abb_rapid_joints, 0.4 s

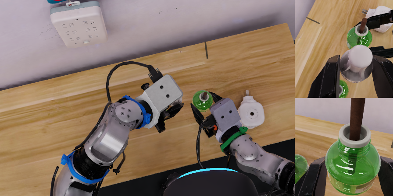R joints -22 -48 65 1 48 -15 -21, 293 -72 101, 81 47 -37, 50 -87 0, 46. L joints -37 22 -23 -29 -15 77 -34, 279 -2 197, 37 -67 -64, -87 -50 2, 28. Camera 70 68 1067, 24 -1 -97, -6 -100 0
T_ROB_R: MoveAbsJ [-22.0,-47.8,65.5,1.3,47.6,-14.6,-21.4], vmax, fine, tool0;
T_ROB_R: g_MoveTo 46.0;
T_ROB_L: MoveAbsJ [-37.1,22.1,-22.7,-28.7,-15.4,77.1,-34.3], vmax, fine, tool0;
T_ROB_L: g_MoveTo 28.1;

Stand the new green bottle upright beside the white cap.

T_ROB_R: MoveAbsJ [-21.0,-48.0,64.8,1.0,47.9,-15.6,-22.6], vmax, fine, tool0;
T_ROB_R: g_MoveTo 30.2;
T_ROB_L: MoveAbsJ [-36.0,23.5,-22.3,-29.9,-15.6,77.3,-34.6], vmax, fine, tool0;
T_ROB_L: g_MoveTo 10.2;
